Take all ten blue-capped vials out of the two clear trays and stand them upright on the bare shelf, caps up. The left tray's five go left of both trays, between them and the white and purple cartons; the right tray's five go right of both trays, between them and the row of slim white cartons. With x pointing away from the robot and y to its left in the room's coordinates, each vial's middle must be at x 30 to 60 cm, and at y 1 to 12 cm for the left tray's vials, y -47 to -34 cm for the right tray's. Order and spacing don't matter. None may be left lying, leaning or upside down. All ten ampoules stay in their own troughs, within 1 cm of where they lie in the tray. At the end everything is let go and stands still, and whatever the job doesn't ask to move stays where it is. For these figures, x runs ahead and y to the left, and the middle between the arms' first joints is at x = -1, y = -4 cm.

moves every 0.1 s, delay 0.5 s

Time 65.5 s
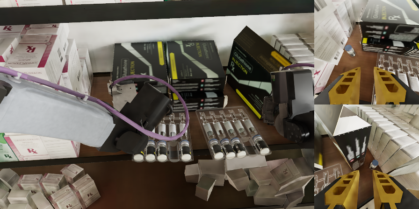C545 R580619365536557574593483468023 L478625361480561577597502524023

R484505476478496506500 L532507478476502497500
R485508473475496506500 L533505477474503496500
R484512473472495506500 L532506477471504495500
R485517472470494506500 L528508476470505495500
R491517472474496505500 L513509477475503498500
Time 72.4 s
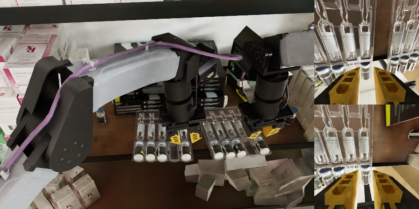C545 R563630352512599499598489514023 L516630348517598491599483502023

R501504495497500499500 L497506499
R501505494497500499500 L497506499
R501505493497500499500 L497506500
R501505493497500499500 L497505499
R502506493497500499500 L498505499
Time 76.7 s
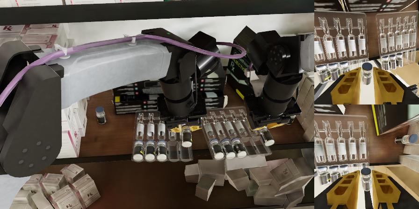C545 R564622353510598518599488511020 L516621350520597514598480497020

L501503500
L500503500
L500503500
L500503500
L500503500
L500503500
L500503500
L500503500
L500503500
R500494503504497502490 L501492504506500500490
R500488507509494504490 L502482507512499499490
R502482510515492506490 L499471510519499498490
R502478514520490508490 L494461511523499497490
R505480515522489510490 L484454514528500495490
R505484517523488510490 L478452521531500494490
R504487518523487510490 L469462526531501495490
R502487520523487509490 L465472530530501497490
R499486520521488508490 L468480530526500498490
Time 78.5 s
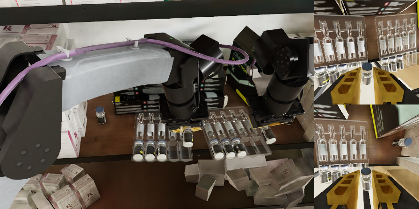C545 R564619354507596526598489514020 L516622351519596520598482496020

R498485522521488508490 L465479533525499498490
R498485522522488508490 L465475534527499497490
R499486521521489507490 L467472530526500497490
R499485521523489508490 L466471532528499497490
R499483524526488508490 L465472533530499497490
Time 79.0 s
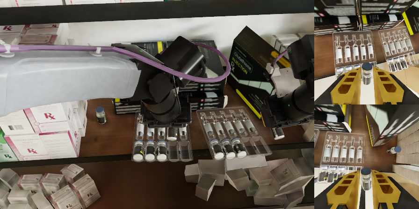C545 R569617355495588547598495520020 L506616352520588544598483489020

R499482522523489507490 L472474527526499497490
R498481524525489506490 L472474528527499497490
R497480525528488507490 L473472529530499496490
R498486525529488507490 L472475528532499496490
R499489525529487507490 L473475529534498497490
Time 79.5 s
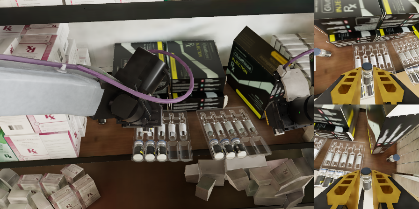C545 R571618358484578561597500526020 L491618359518577561598488487020

R496488525529486506490 L481473528535498496490
R496484524531486506490 L486475526535498496490
R495481522532486505490 L489485521533497497490
R495481518533487505490 L489491516532496498490
R495482513529489504490 L491492512528496498490
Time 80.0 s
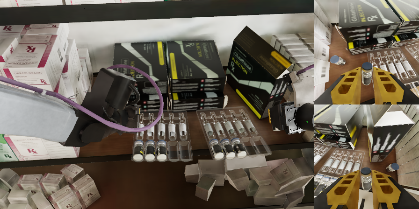C545 R573619362473561575595503531020 L479622365517563576599493485020

R496482510526490503490 L492488509525497497490
R497481508523491502490 L493483506522497496490
R498482506519493501490 L493480504518497496490
R497487502514494501490 L493483502514497497490
R497491500510495501490 L493487500510498498490
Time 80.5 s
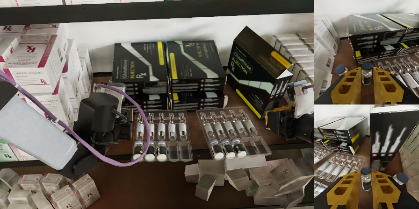C545 R573624367461540583591504541020 L475627370517538591598498483020

R498497499507496501490 L493492499508498499490
R499502498504497501490 L492497498506498500490
R499504498503497501490 L492499497505498500490
R499504498503497501490 L492499497504498500490
R499502498503497501490 L492496498504498500490
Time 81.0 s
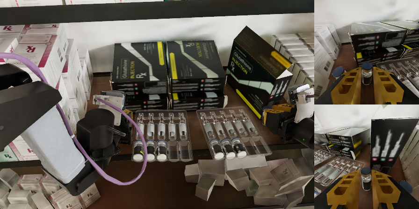C545 R573623370456525586589500545019 L474628373516523596599500483020

R499499498503497501490 L493494498504498500490
R499497499503496501490 L493493498504498500490
R499498498503496501490 L493493498504498500490
R499498499503497501490 L492494498503498500490
R498498499503497501490 L492494498503498500490
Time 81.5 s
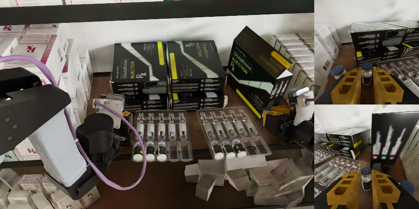C545 R573625369456523587589500546019 L474630372516521596599500483020

R498498499502497500490 L494495499503498500490
R499498500 L497494500503498500490
L498496500
hold
hold
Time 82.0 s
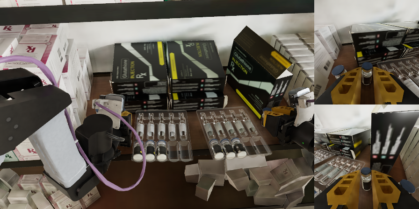C545 R573625369455522586589501546019 L474629372516520597599500483020

hold
hold
hold
hold
hold
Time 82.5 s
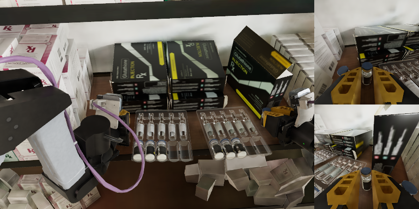C545 R572624369452521585587501549019 L472628372514517598599501486020

hold
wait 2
R498503503
R496505507 L500502499
R496507507 L500503499
R498506506 L500505499
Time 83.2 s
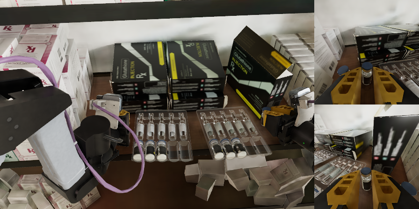C545 R572624369452520586587500549019 L472628372514517598599501486020

R499504504 L500504500
R500502504
R501499503502502500514 L501498500501501499514
R501498502502502500511 L501499499501501499514
R503493498500503499508 L501494495498501499511
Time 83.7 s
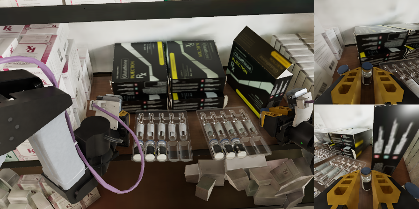C545 R572627370452522585587501549019 L472629372514517597599501486020

R506488495498504498500 L501490492496501499500
R507482489492505496500 L501483486490500499500
R506477483487505495500 L503472482486500498500
R498488479480506494500 L507471480481500497500
R490509476472506495500 L507483478476499499500
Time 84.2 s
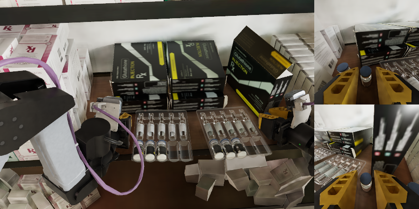C545 R572628371452521585587500549031 L472630371514518597599502486032

R481529474465507496500 L508503476470498503500
R476533474463508496500 L511512476467498505500
R479526476466509494492 L515510476467498504490
R483520477468511493492 L516506475468498503490
R485518476469513492500 L521504474469498503495
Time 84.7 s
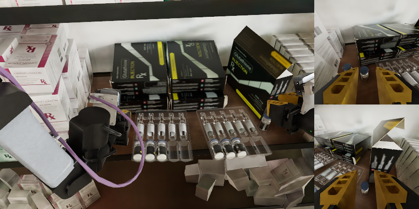C545 R572614369456525586588494547030 L473621366515528595599498485032

R486516474469514492500 L524503472469498503500
R488513474470514491500 L526502472469498502500
R490510475472515491500 L525508472467497503500
R493508477473515490500 L520515472465497505500
R496510477472515490500 L516516471465497506500
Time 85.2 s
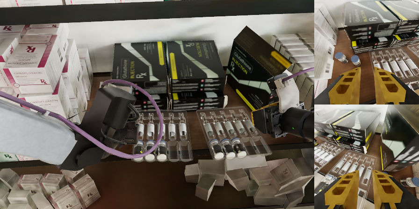C545 R561619362461556573589502545023 L479623360512558580599497487023

R500514478471515489500 L511514471465497506500
R502517477471515489500 L509512471466497505500
R503518477472514489500 L506513472467498505500
R505517478475512489500 L502513473468498505500
R507514480479510490500 L497510475473498505500
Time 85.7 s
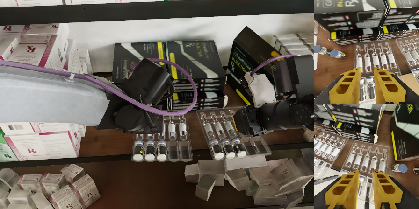C545 R551620357472578556592506538023 L493622357512579559599492490023

R507511481481509491500 L494507478474497505500
R506509482480509490500 L493505481474497504500
R505507484482508491500 L494503483476497504500
R506506484481508490500 L493503482475497504500
R508506482479508490500 L492503479473497505500
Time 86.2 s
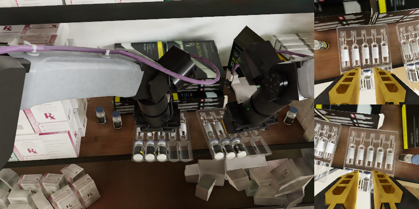C545 R548625355486593533596505526023 L501626354511594532599491493023

R508504482480507490500 L493499479474498504500
R508502480482506490500 L490496478476498504500
R509500478486504492500 L487495476480499504500
R509499479489503493500 L487493478485499504500
R509499481491503493500 L488493480488500504500
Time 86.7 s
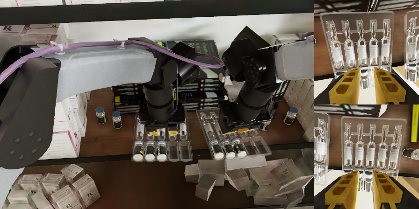C545 R546628355493598517598504519023 L504629353510599512599490496023

R508499483493502494500 L490494483490500503500
R507499485494502494500 L491494486491500503500
R507499485494502494500 L491495486492500503500
R507499487495502495500 L491496488493500503500
R506499490496501496500 L491498489494500503500
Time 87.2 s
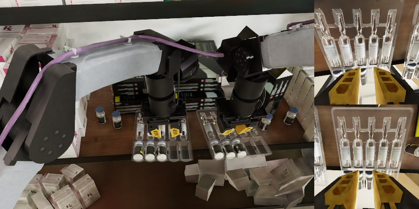C545 R546629354498600505599502515023 L504630352510599497600490499023

R504499494497501497500 L493499492496500503500
R502499497 L496499495497500502500
L498499497
hold
hold
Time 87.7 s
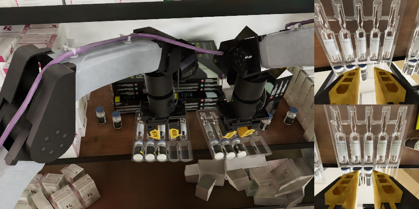C545 R548629351501600501599499513023 L503629350509599492600491500023

hold
hold
hold
hold
hold
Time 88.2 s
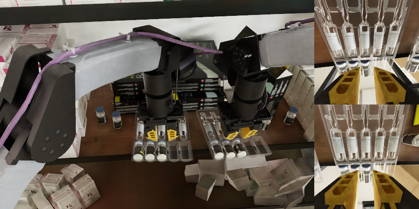C545 R549628350504600499599496512023 L502628348507599488600492500023

R500502499499499500500 L499505500500500501500
R501503497498500499500 L498509500499500502500
R501505497496500499500 L497514499498500503500
R501506497495500499500 L497518498497500504500
R501507497495500498500 L497515498498500503500
R501508497495500499500 L498511499
R501507497496500499500 L498505500
R501506498497500499500 L498505500500500501500
R501504498 L499505500
R501505498 L499504500
